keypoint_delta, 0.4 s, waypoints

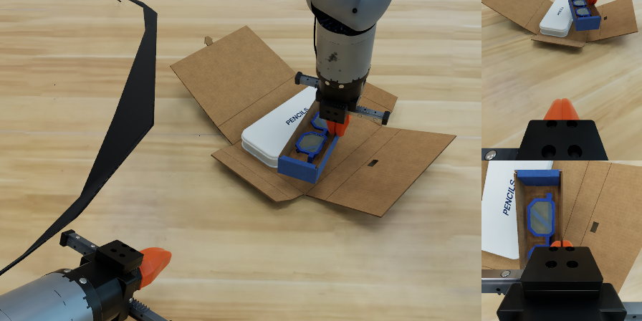R 139 435 478, 12 98 18, 90 -3 -44, 2. L -92 415 253, 42 56 71, 86 0 -51, 0. Camera 521, -1 72 69, 100 1 0

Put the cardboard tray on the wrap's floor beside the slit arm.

R519502516519496506506497502
